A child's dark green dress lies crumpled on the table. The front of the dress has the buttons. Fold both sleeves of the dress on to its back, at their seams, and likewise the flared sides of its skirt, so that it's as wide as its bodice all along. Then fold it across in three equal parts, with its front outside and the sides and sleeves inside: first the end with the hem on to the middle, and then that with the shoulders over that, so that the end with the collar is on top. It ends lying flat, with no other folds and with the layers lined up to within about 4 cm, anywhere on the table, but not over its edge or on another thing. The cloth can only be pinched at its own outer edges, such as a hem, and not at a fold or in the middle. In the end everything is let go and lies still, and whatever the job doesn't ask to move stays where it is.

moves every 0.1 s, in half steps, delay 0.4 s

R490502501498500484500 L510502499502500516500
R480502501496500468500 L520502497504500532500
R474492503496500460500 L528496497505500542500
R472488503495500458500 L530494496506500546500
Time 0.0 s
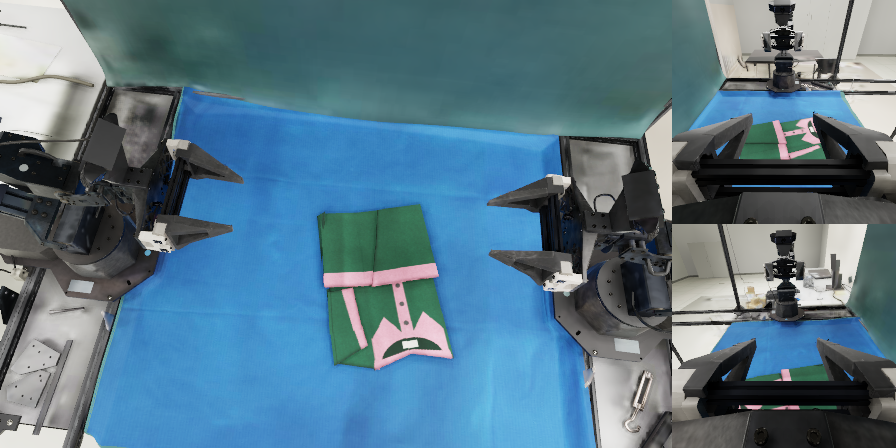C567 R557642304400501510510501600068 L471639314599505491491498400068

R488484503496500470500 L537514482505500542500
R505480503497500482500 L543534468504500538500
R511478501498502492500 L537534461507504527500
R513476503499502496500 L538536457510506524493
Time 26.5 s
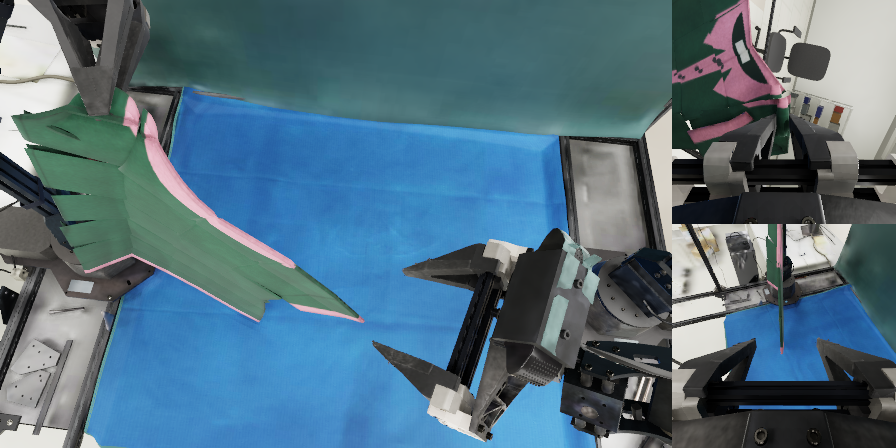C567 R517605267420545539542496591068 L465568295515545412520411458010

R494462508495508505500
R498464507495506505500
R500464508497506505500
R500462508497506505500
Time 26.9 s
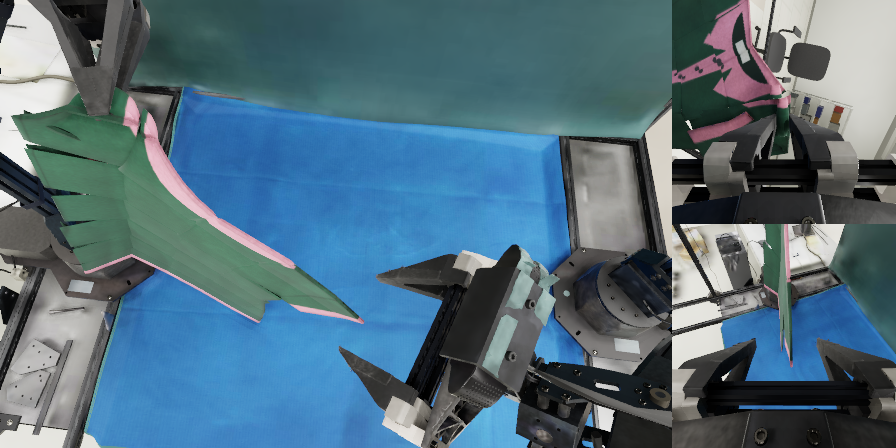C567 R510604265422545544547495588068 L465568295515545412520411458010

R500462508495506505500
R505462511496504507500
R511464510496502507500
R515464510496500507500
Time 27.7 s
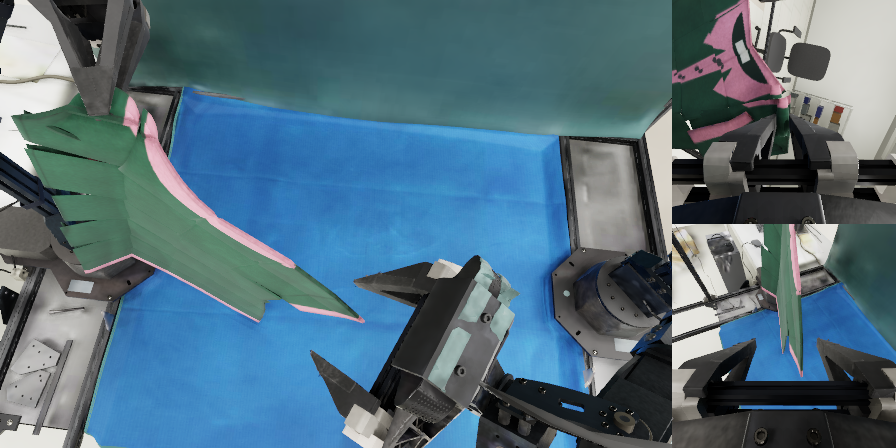C567 R505603264425546547551495586068 L465568295515545412520411458010

R515472509498500507500
R510480508
R504494501
hold
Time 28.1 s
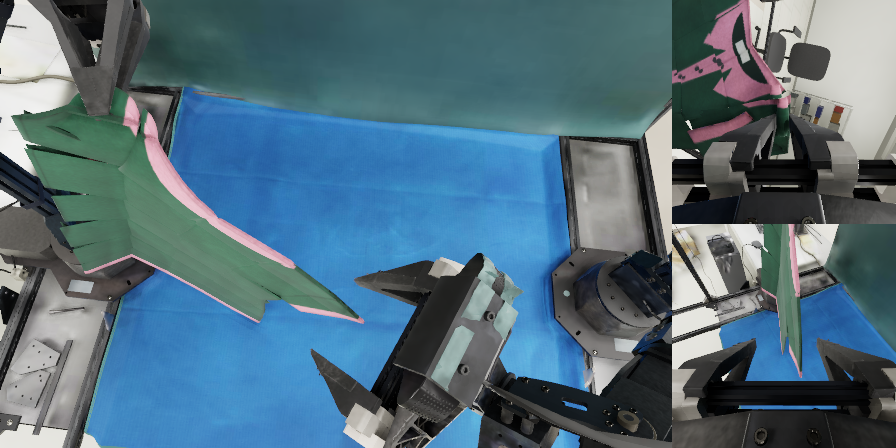C567 R506602265425546547551495586068 L465568295515545412520411458010

hold
hold
hold
hold
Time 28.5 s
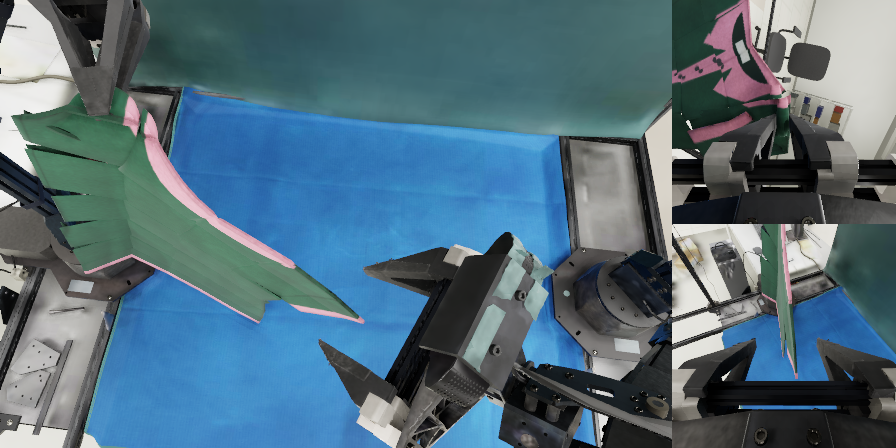C567 R507599266424544547551497586068 L465568295515545412520411458010

hold
hold
R485512512
R473520522499496498500
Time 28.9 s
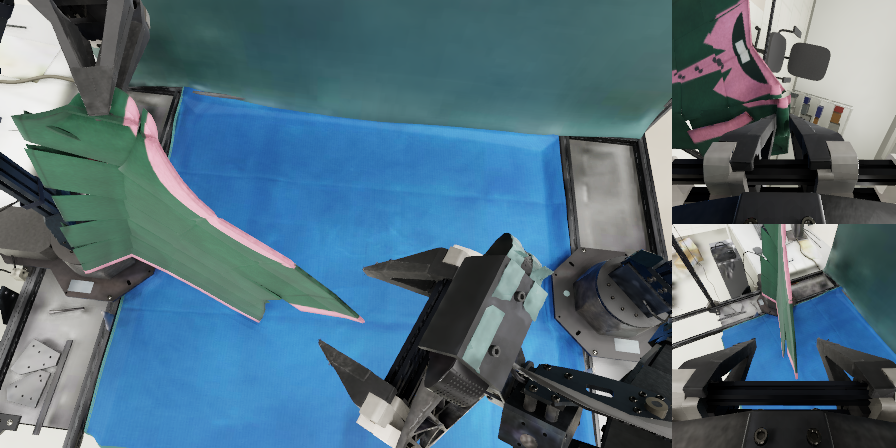C567 R507599266424544547551497586068 L465568295515545412520411458010

R466524529
R478516526
R482512519
R485510514500496500500
R483512513
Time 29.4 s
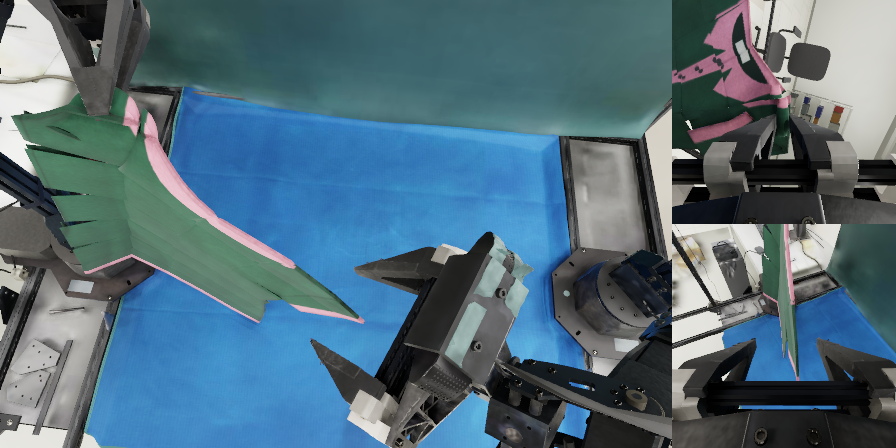C567 R504602268423545546550498587068 L465568295515545412520411458010

R486510516
R488510516
R487508514
R487508514500498500500
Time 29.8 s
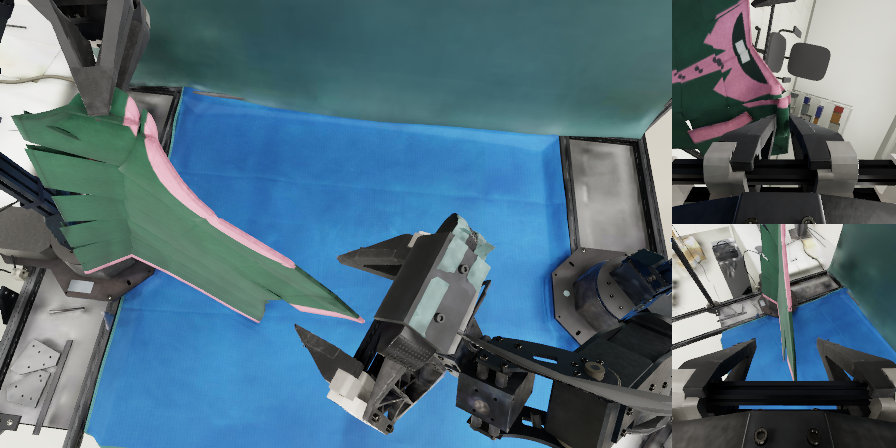C567 R501604270422545544549498587068 L465568295515545412520411458010

R488508511
R492504508499498498460
R497502505499498498460
R499500502500498500460
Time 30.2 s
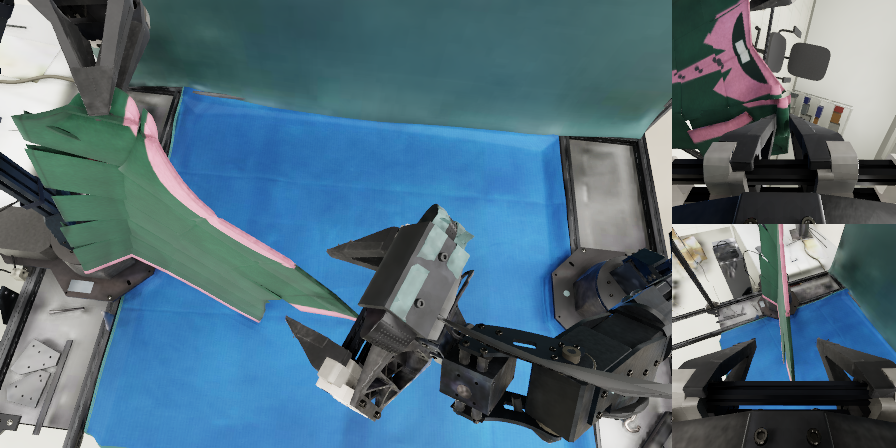C567 R499605272422544544548498587068 L465568295515545412520411458010

R499498502500500500465
R499498504500500500477
R499498504500500500491
R499498504500500500491
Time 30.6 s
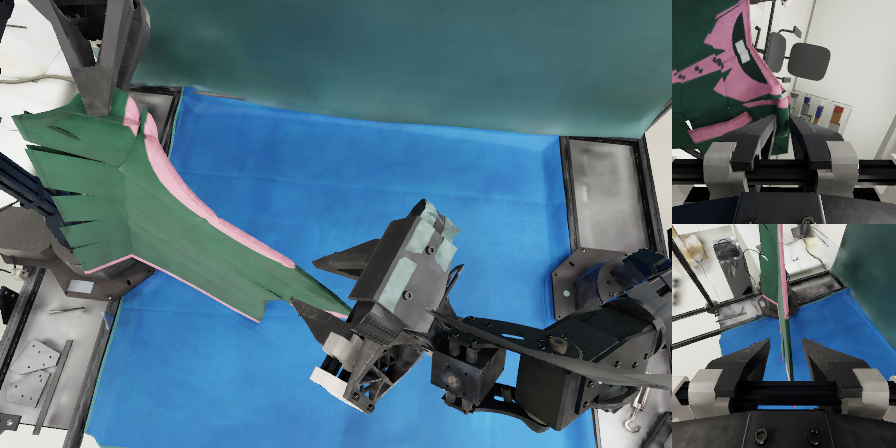C567 R498606273422545543547498588024 L465568295515545412520411458010

R499498502500500500491
hold
hold
hold
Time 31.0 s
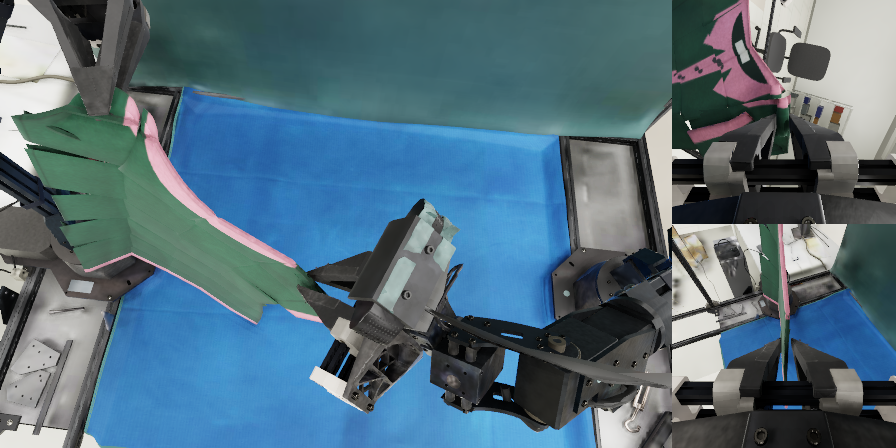C567 R498606273422545543548498588010 L465568295515545412520411458010

hold
hold
hold
hold
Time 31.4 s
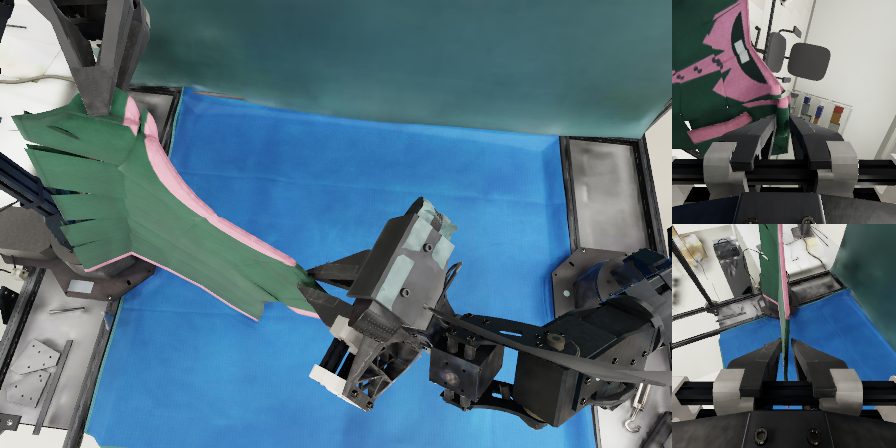C567 R498606273422545543548498588010 L465568295515545412520411458010

hold
hold
hold
hold
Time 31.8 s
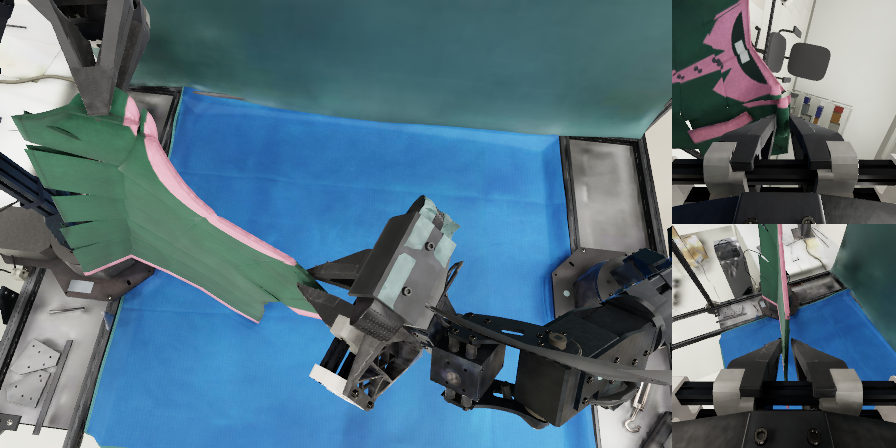C567 R498606273422545543547498588010 L465568295515545412520411458010

hold
hold
hold
R513498480491490496492 L507504471504500493490
R525490462480480493492 L516512444509502487490
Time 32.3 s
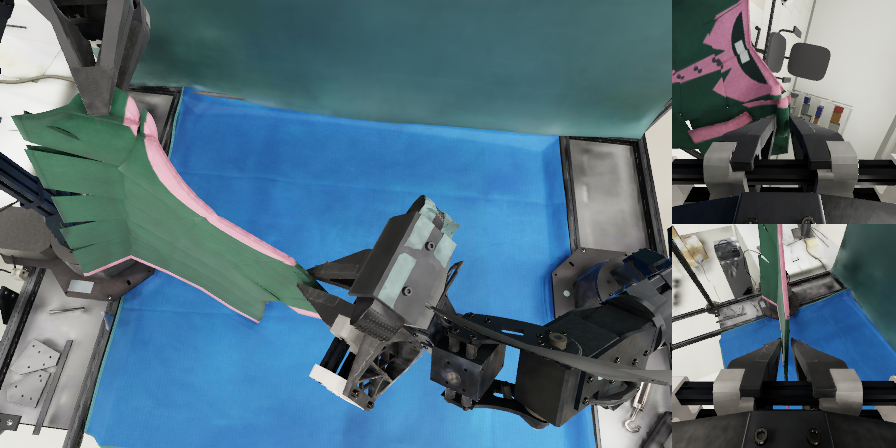C567 R498606273422545543547498588010 L465568295515545412520411458010

R526484466480482495492 L512510445506504490490
R532476463476480496492 L510512437508504490490
R538474455474476494492 L518516435509500487490
R532476463479480497492 L512514443508502490490
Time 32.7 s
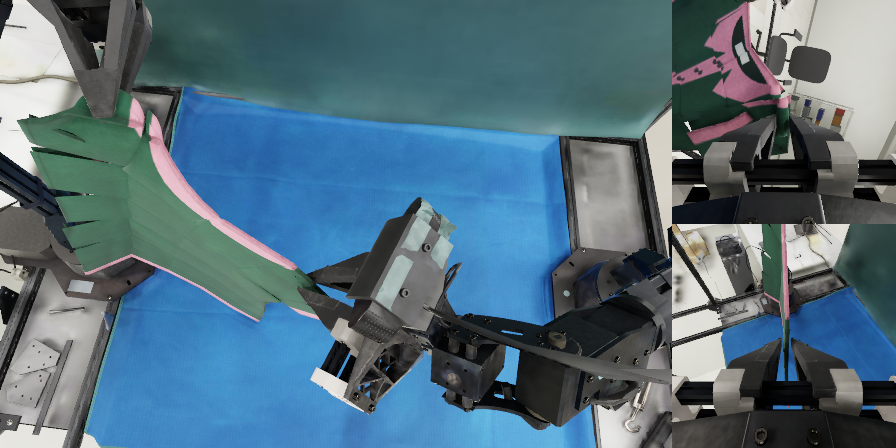C567 R499607272422548540545499589010 L466569294517546413518411457010

R533474460476480496492 L511514439508504490490
R537474453474478494492 L516516436509500487490
R532476463478482495492 L512514443508502490490
R534474462476482494492 L512516437509502487490
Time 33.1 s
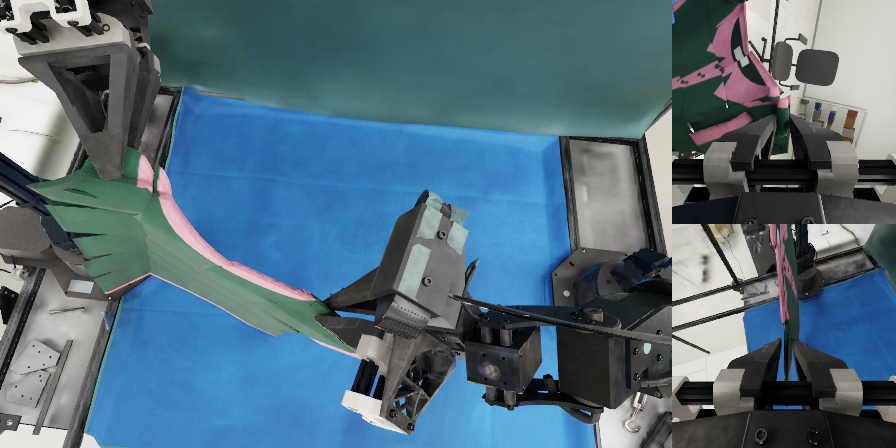C567 R504605265421557522533511594010 L469570281519549415509413452010

R537474453471478493492 L520518435511500487490
R530478463478482493492 L516516442510502489490
R532476463476482494492 L514516436507502488490
R536476457473480491492 L518512433506500484490
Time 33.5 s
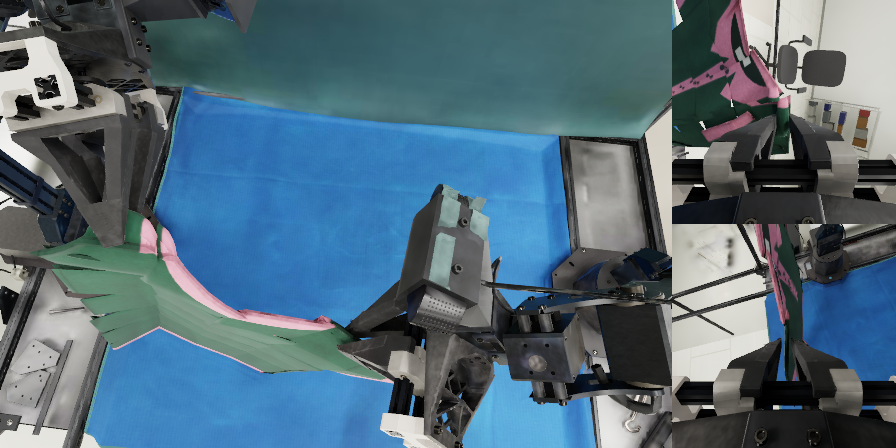C567 R508602258422562507525520595009 L471572273522551417504414448010

R531478467476484494492 L513510441505500488490
R534476462475484492492 L516516436503502489490
R536476455473482491492 L519514431501500487490
R532478463477484492492 L517512440499500488490
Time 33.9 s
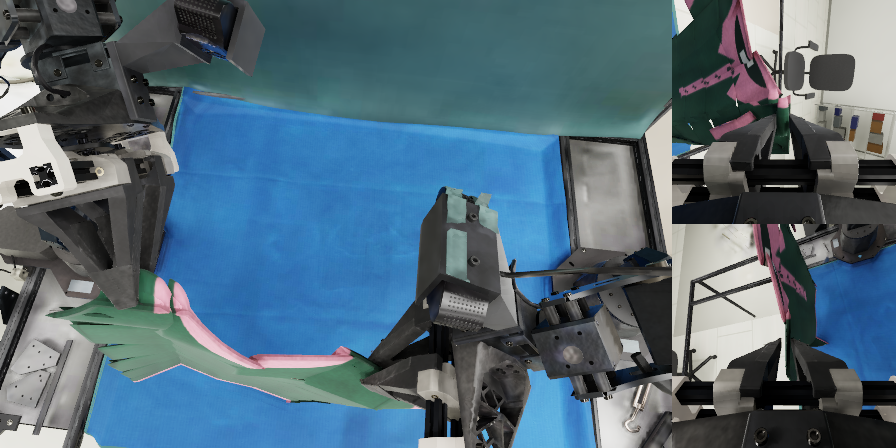C567 R514600250426566487515535593010 L474574261526554420497417444010

R533480458475484490492 L516518434499500488490
R533482454472484487492 L519518429501500487490
R529486459476486488492 L519516437501500489490
R528486457476486488492 L515522432499502488490
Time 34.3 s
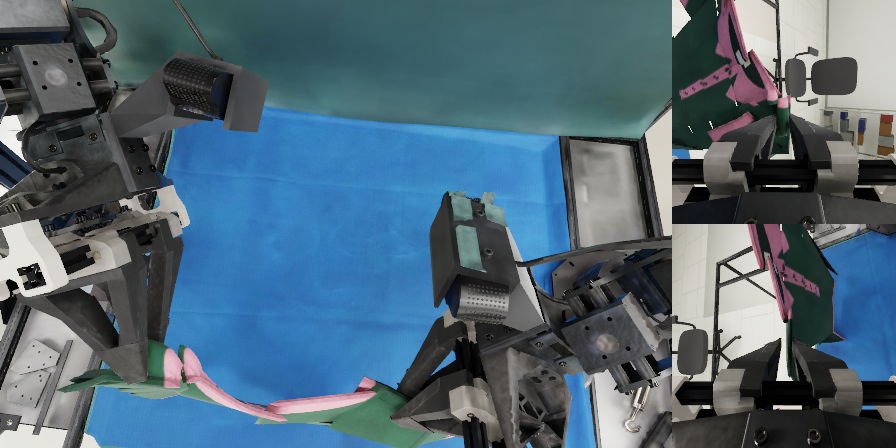C567 R519596244432568471509547588010 L477576250529552420491418443010

R529486451473486484492 L515520432496500485490
R525488454476488486492 L514524436497500488490
R524490457476488486492 L510534437497502488490
R522490459478488485492 L512538445497500488490
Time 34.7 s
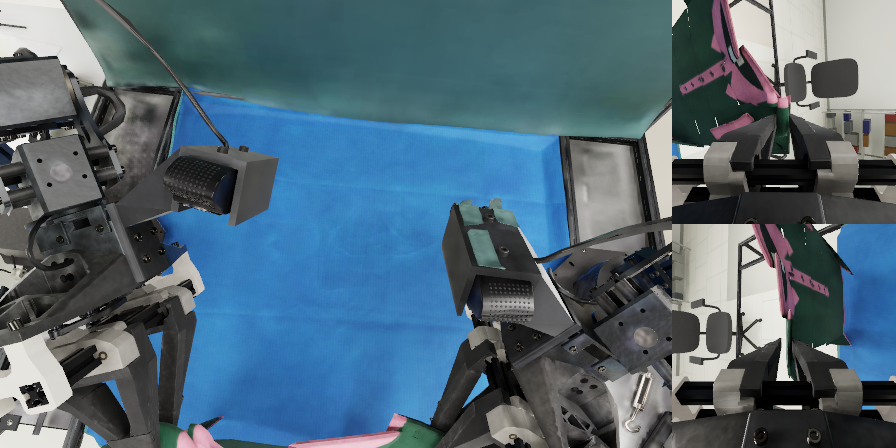C567 R525592238439566457506558581009 L480579240533550420486419444010

R521488461480490487492 L512536449497500490490
R517490469483492490492 L507530457498500492490
R510496475488492493492 L502522468498502494490
R506498482492494494492 L501512481
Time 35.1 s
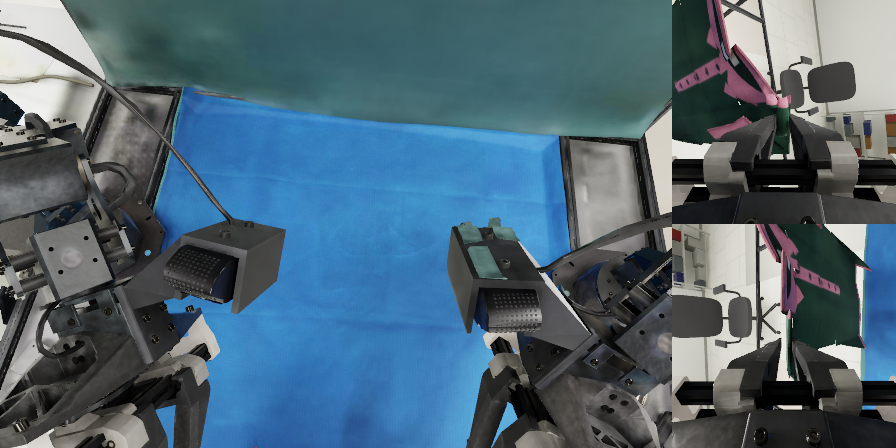C567 R530589231447564444506569572009 L483584229536545418480418446010

R501502489495498497492 L497504490
R500504494 L497502495
R498504494 L497502495
R503504495 L495490497
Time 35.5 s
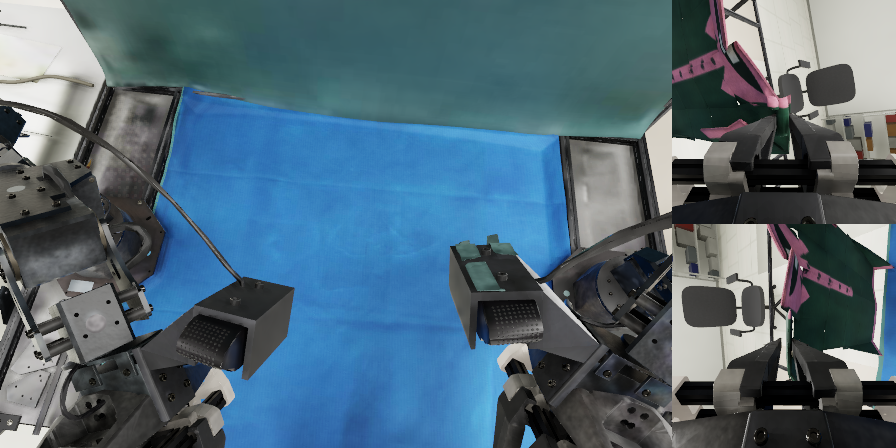C567 R532587228452562438506573568009 L484588224537543418477418447010

R505504495 L495482497
R505504497 L495474497
R505500497 L495474497
R506500498 L496478499
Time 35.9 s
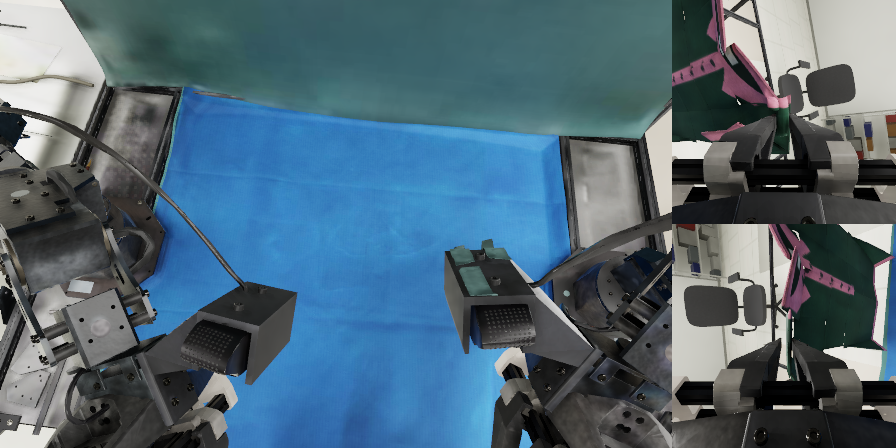C567 R531588228452562438507574567009 L484588224537543418477418447010

R505500497 L494476500
R505502497 L496474499
R505502497 L494472500
R506500498 L496476499
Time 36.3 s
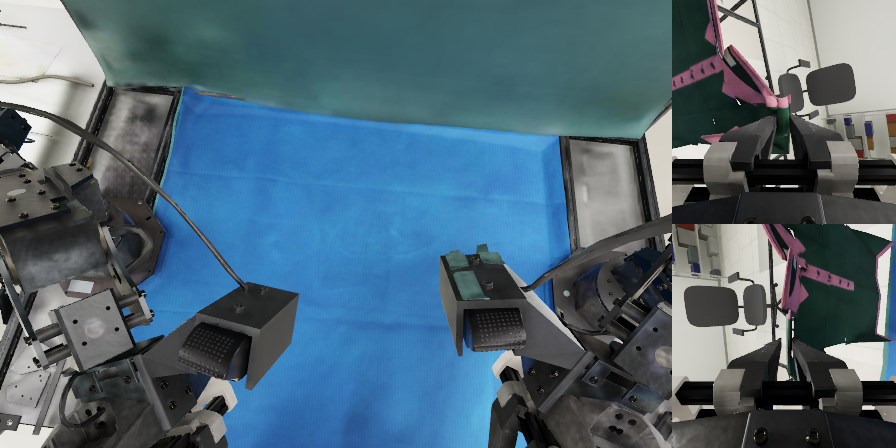C567 R531589227453562437508574567009 L485586223537543418477419447010

R505498497 L496482499
R506498498 L496488499
R503498497 L494490500
R504498499 L494490500
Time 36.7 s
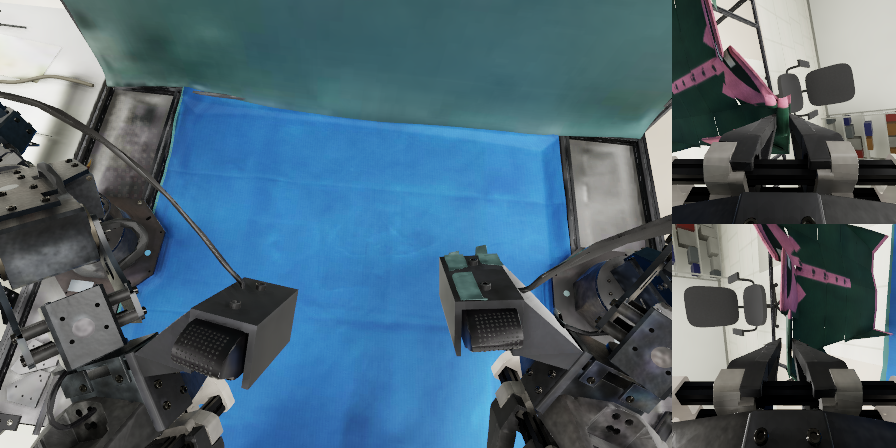C567 R531589227452562437508574567009 L484583223537543418477419447010

R503498497 L496492501
L496494501
L498494501
L499494502
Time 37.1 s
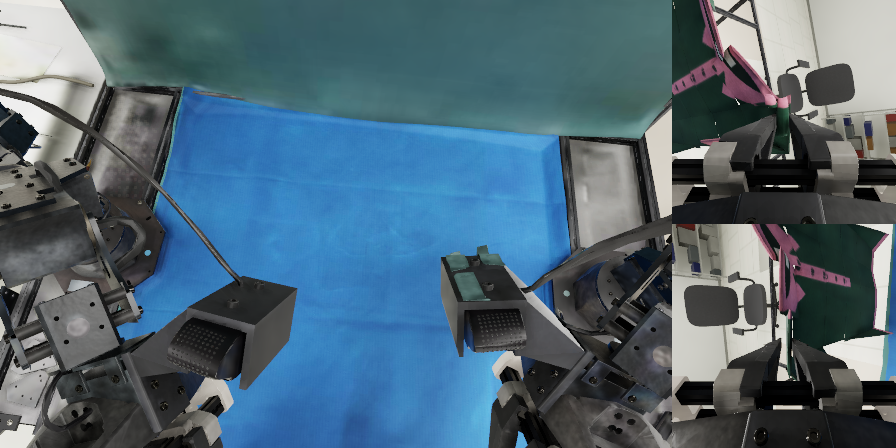C567 R531589227453562437507574567009 L484583223537543418477419447010

hold
hold
hold
hold
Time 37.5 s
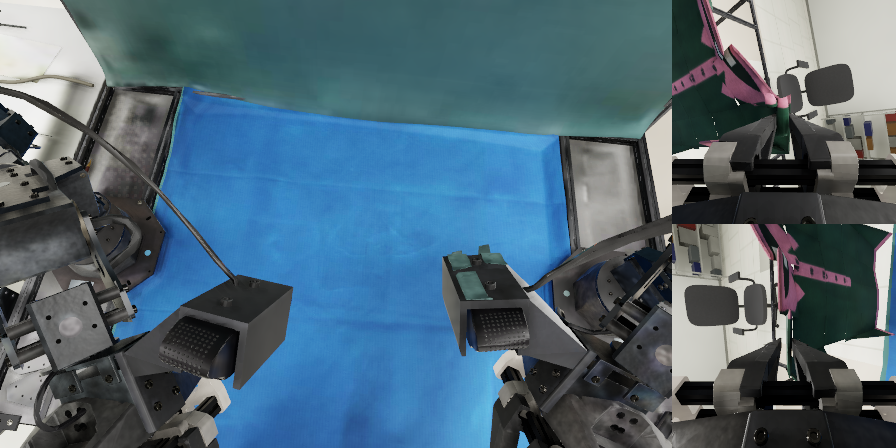C567 R532589227452561437507574567009 L484582223537543418476419447010

hold
hold
hold
hold
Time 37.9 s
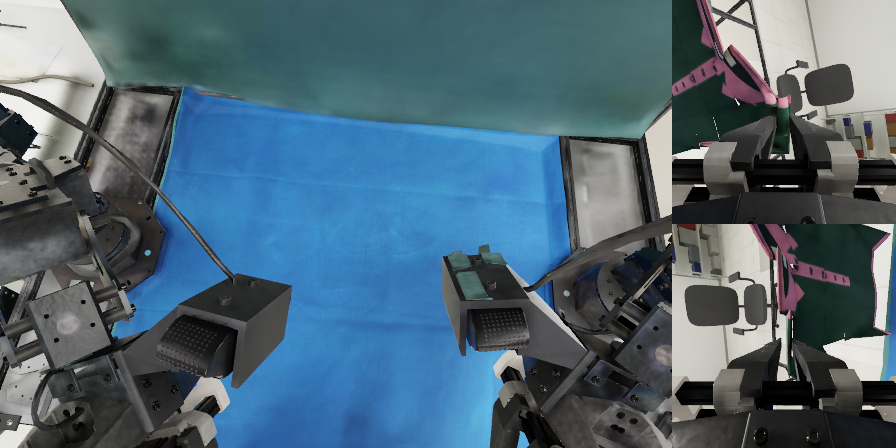C567 R532589227452561437507574567009 L484582223537543418476419447010

hold
hold
hold
hold
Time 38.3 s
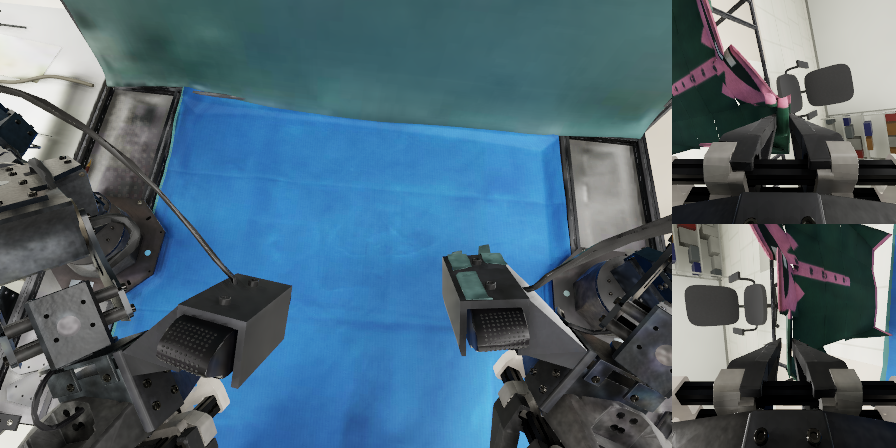C567 R532589227452561437507574567009 L484582223537543418476419447010

hold
hold
hold
hold
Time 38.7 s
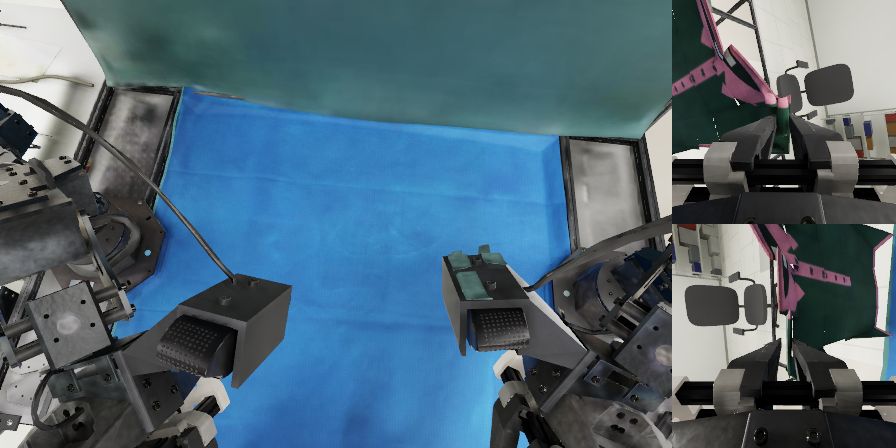C567 R532589227452561437507574567009 L484582223537543418476419447010

hold
hold
hold
hold
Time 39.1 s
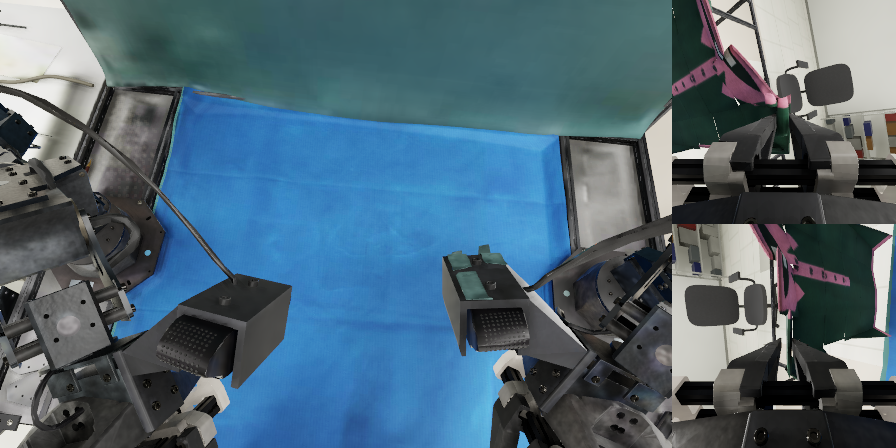C567 R532589227452561437507574567009 L484582223537543418476419447010

hold
hold
hold
hold
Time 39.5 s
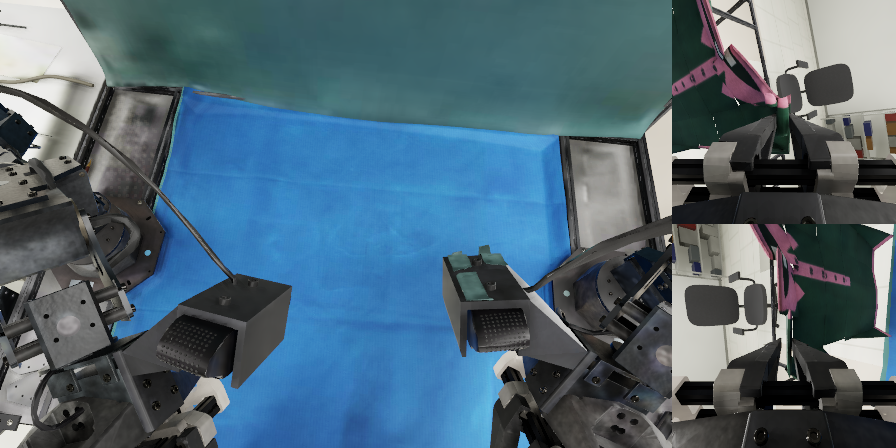C567 R532589227452561437507574567009 L484582223537543418476419447010

hold
hold
hold
hold
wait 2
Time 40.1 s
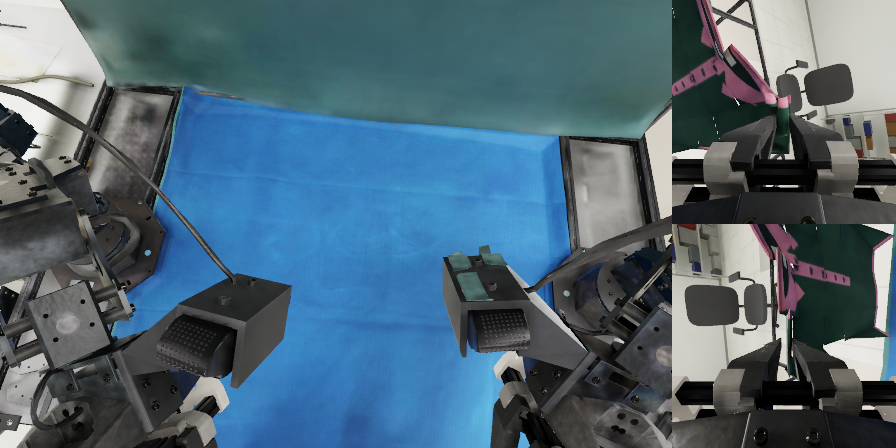C567 R532589227452561437507574567009 L484582223537543417476419447010

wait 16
R500518508 L499518504
R501536512 L501536512
R503534528 L504540524
R503524543 L510534539502498501490
R502516562500502500492 L514528552
R502514570 L513526559502496501490
R503516574 L512526561
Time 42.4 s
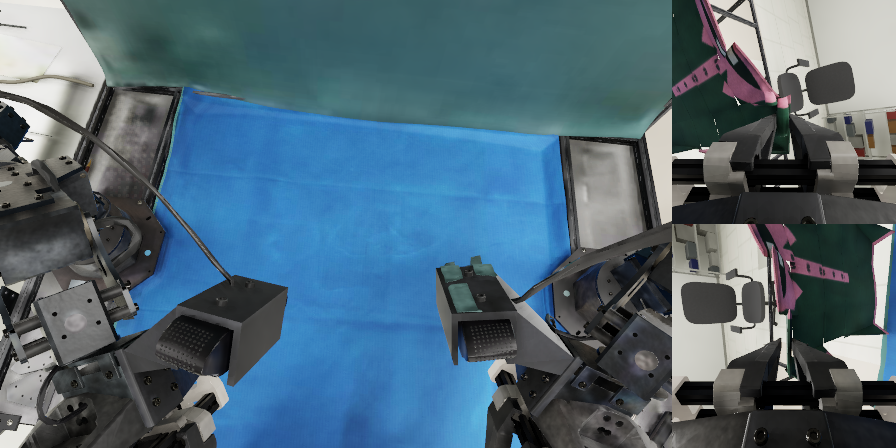C567 R533594228454562436506574567009 L483586225536543417475419447010

R506518571 L512528563502498501490
R504510548 L511522541
R502512541 L509524535
R502512539 L506526530
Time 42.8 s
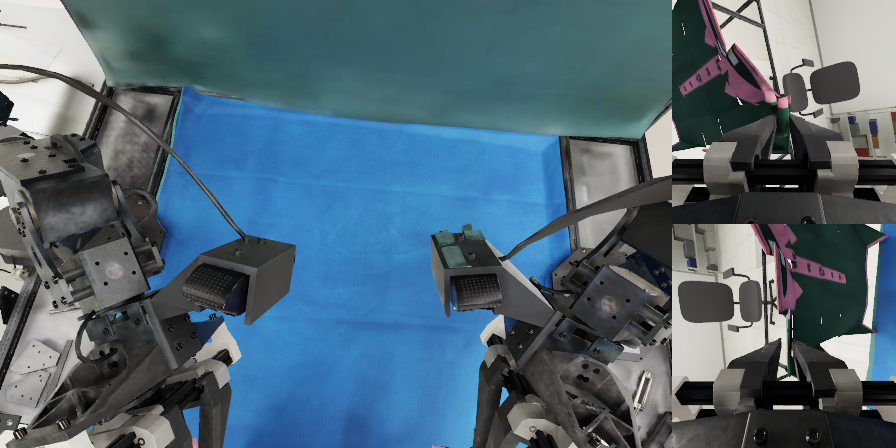C567 R533598238454562437506573568009 L484589235538544418475420445010

R502512539 L506524530501498504490
R499512537 L510524529
R498512532 L508524521
R498510525 L507522517
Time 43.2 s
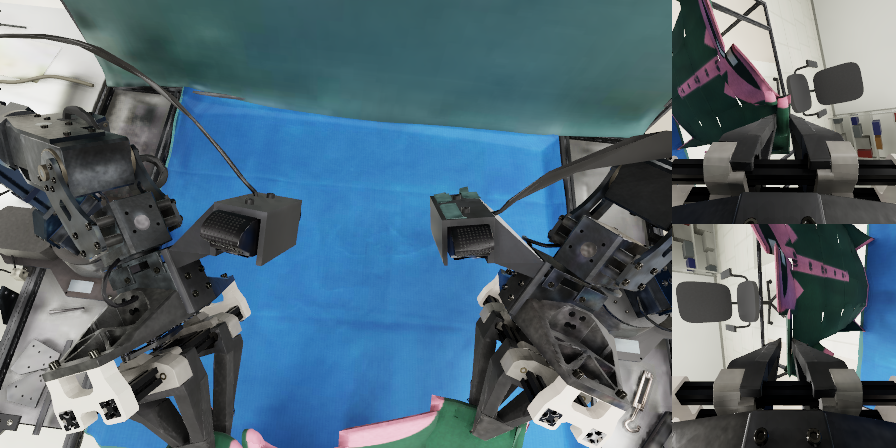C567 R535601245455562436506574567009 L485592242538544419474421445010

R500510523 L508522514501500504490
R498506517 L506518509
R498506515 L506518507
R496508516 L506522507
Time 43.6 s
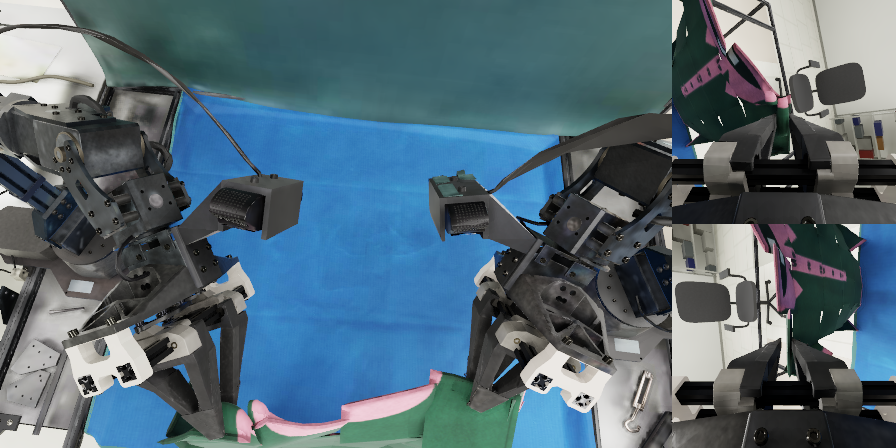C567 R535603249454562436507574567009 L485595246539545419475421444010

R496512518 L506524507
R498508515 L507520504
R497504511 L509514502
R498500507 L506510500
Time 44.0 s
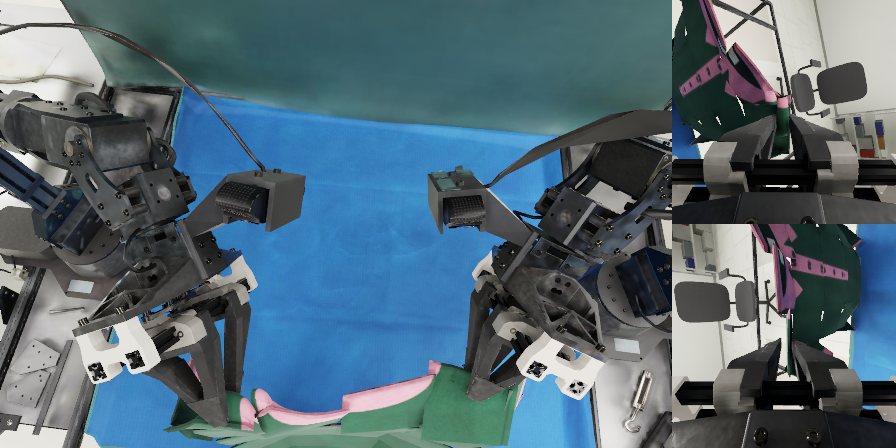C567 R535605251454562436507574567009 L485596248538545419475421444010

R496498507 L506510500
R496498507 L508510500
R496500507 L508508500
R496498507 L506508498
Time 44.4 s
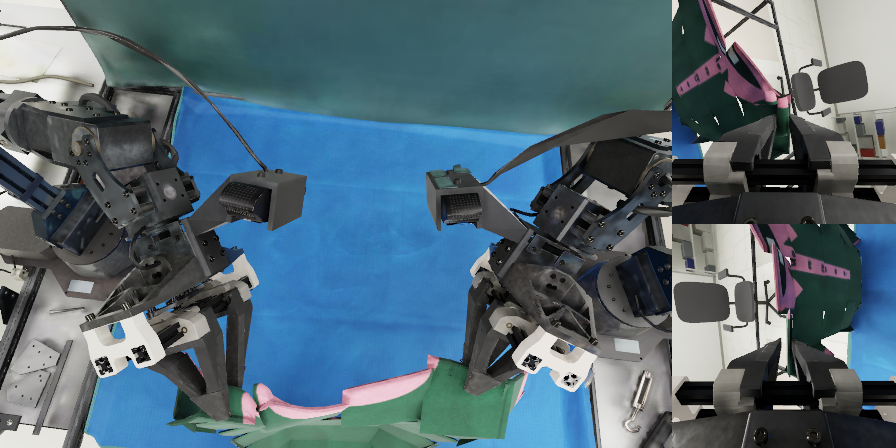C567 R535606252454562436507574567009 L485597249538545419475421444010

R499498504 L506510498
L505510497
L504506499
hold
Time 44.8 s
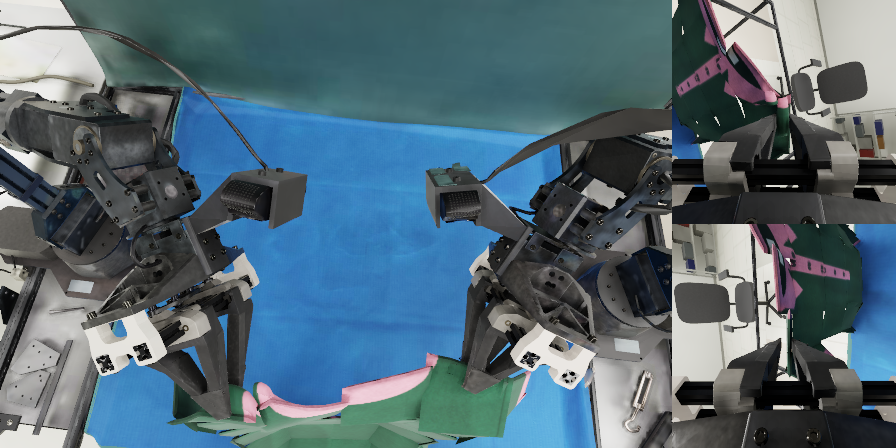C567 R535606253454562436507574567009 L485597249538545419475421444010

hold
hold
hold
hold
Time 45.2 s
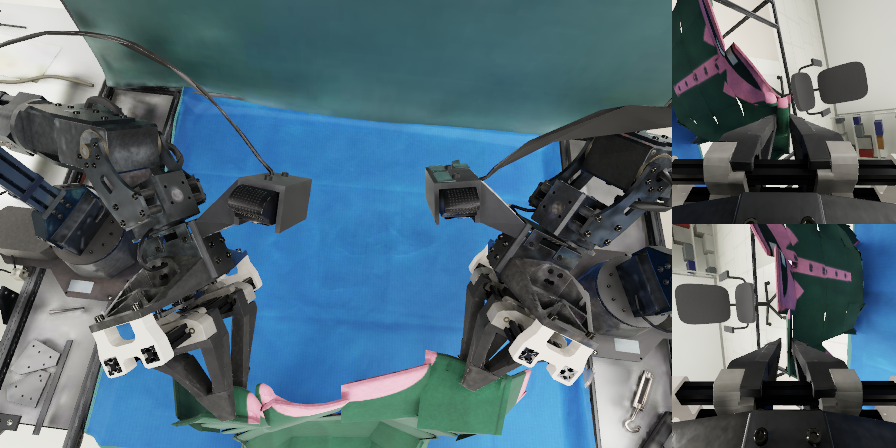C567 R535606253454562437507574567009 L486599249538546419476421444010

hold
hold
hold
hold
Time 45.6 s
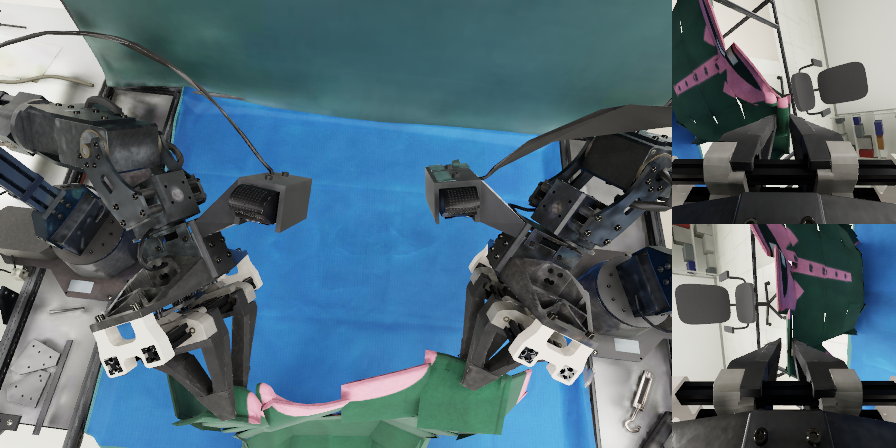C567 R535606253454562437507574567009 L486599249538546419476421444010

hold
hold
hold
hold
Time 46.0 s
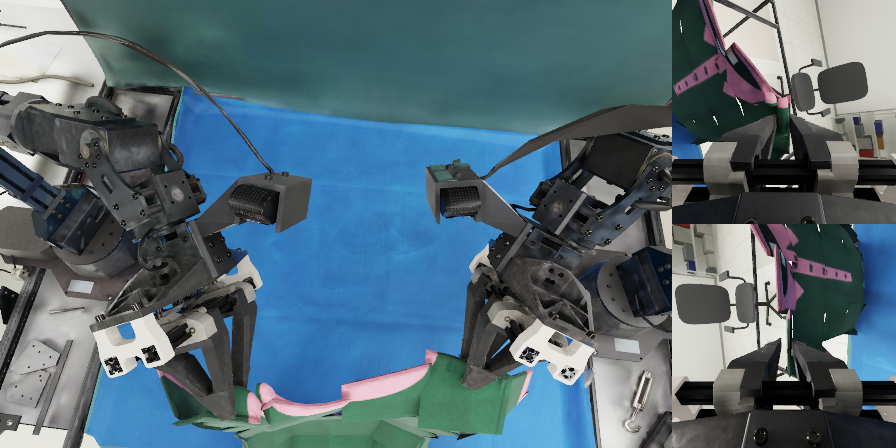C567 R535605253454562437507574567009 L486599249538546419476421444010

hold
hold
hold
hold
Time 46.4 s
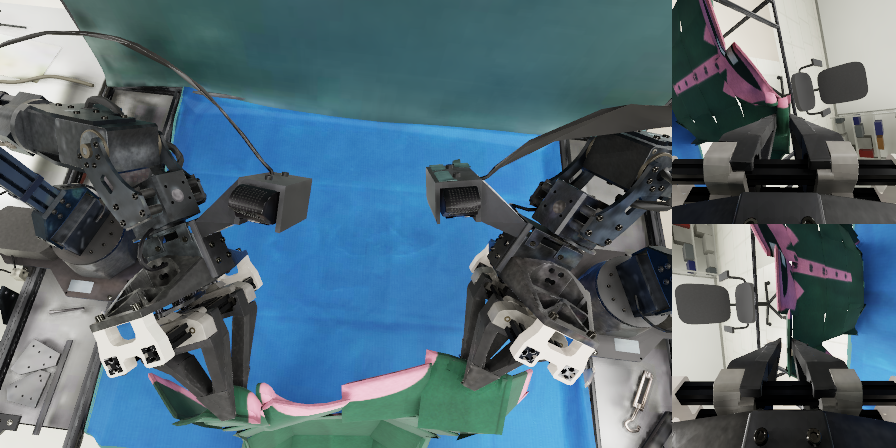C567 R535605253454562437507574567009 L486599249538546419476421444010

hold
hold
hold
hold
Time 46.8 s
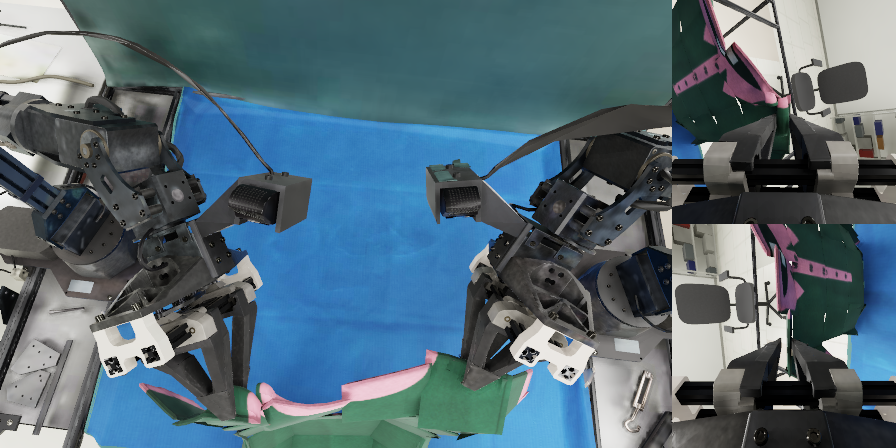C567 R535605253454562437507574567009 L486599249538546419476421444010

hold
hold
R499504502 L501502502
R500504506 L502504506502500499490
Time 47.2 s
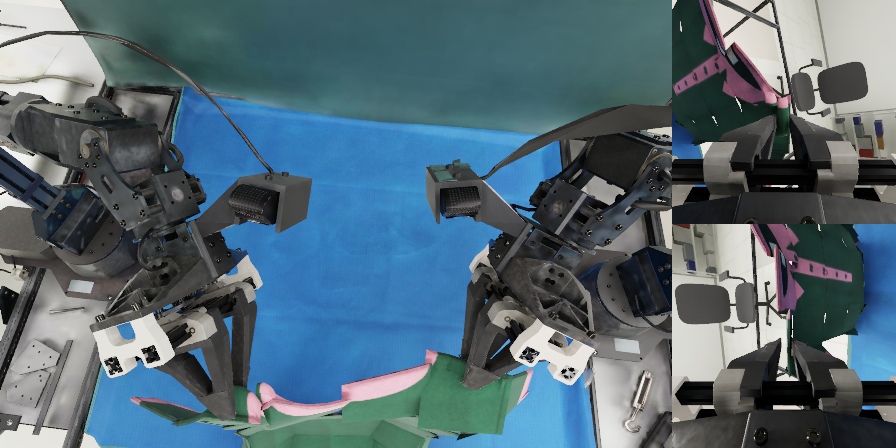C567 R535605253454562437507574567009 L486599249538546419476421444010

R500510516502502499492 L502508516
R502514524 L502512524
R504516532 L502516532
R503520536 L499514535502498499490
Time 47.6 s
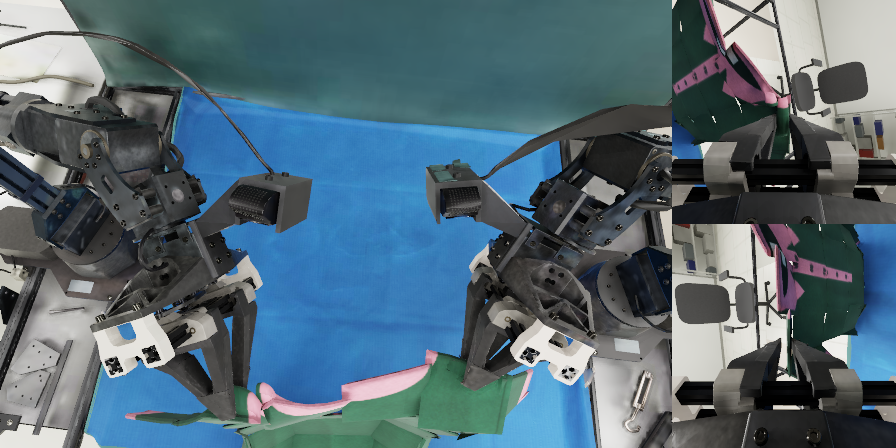C567 R535606253454562436507574567009 L486599249538546420476421444010

R505524544 L499516542
R504528548 L500520546
R506532554 L502524555503500497490
R507534558500500500492 L501528560504500499490
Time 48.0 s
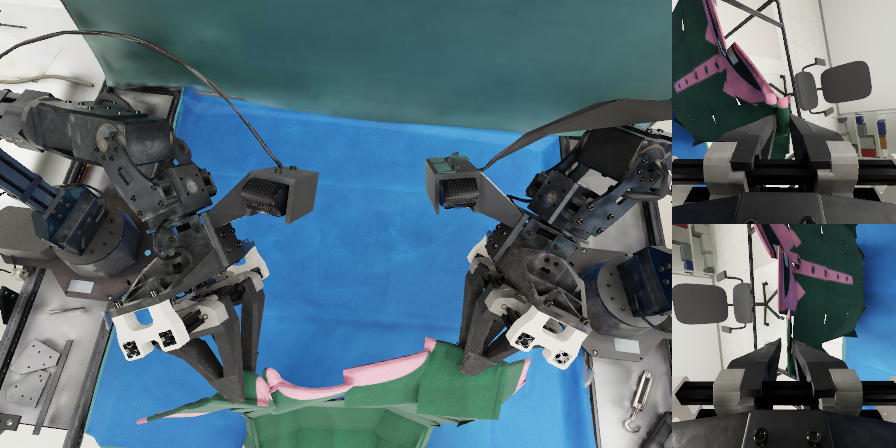C567 R536608257453562437507573568009 L487603254538547421477422442010

R509536564 L502532564506498498490
R507540566501502498492 L503536567506498498490
R509548566 L503544567506498498490
R509554564 L504548563506498500490
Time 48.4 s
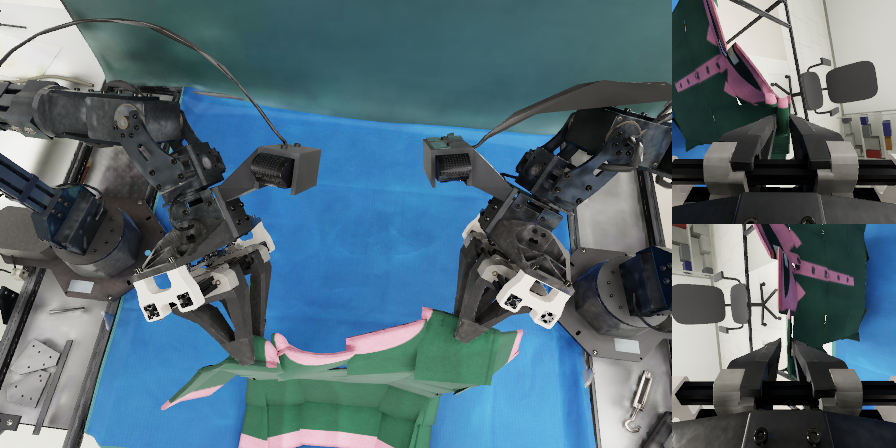C567 R537613266453562437506573568009 L488607262539549422476423440010

R507548552 L503542549
R506550548 L500546548504500499490
R506554548 L501550551504500499490
R505560552499500498492 L503554557504498499490
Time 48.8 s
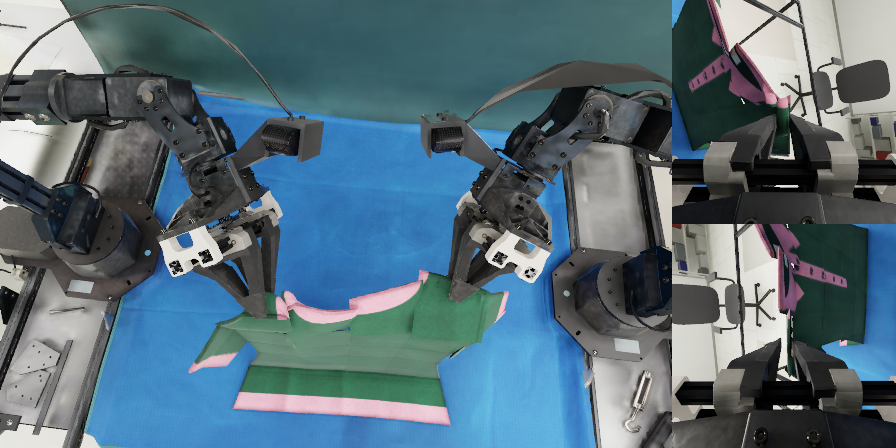C567 R538621278453563438506572569009 L489615274540552425477426436010

R506562554 L503556559504498501490
R504566553 L503556557504498501490
R504566553498502494492 L503556557
R501550537498502494492 L504542538
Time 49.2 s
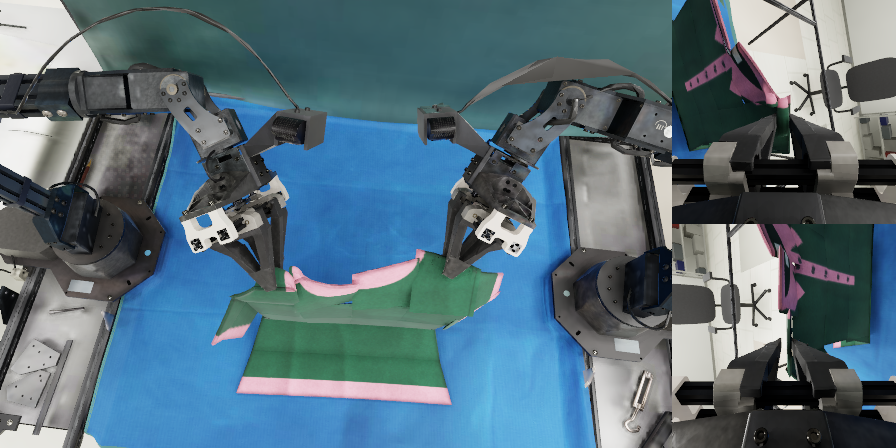C567 R539629287453563439506572570009 L490624283541555427477429434010

R501548537 L504542540501498502490
R502554541 L503548545502500499490
R504564553 L505558557
R504550538 L505542542501498502490
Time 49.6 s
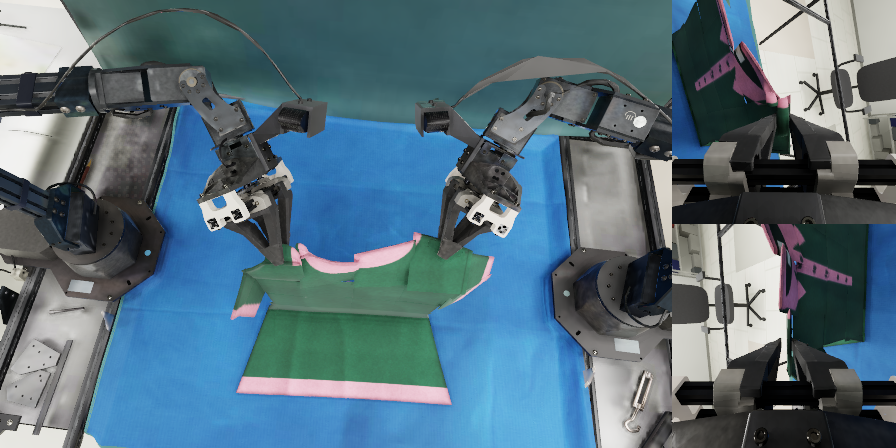C567 R540638295453564440506571570009 L491633294542557429477431431010

R502550539 L505542542
R502556541 L503548545
R503562551 L505558557
R504548540 L503540543
